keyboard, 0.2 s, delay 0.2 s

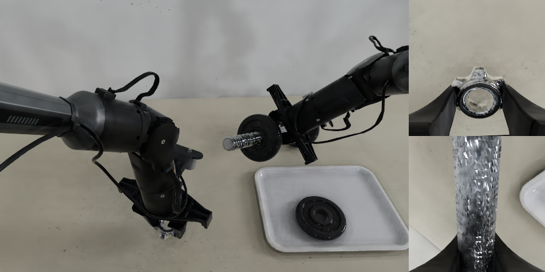R 115 389 430, -68 71 15, 39 53 -75, 22. L -71 442 267, 1 100 2, 90 0 -43, 46. Camera 487, -1 66 75, 100 2 0

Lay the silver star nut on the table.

R> a3 f10 s4 i1 q1 l5 x22 L> f4 x11
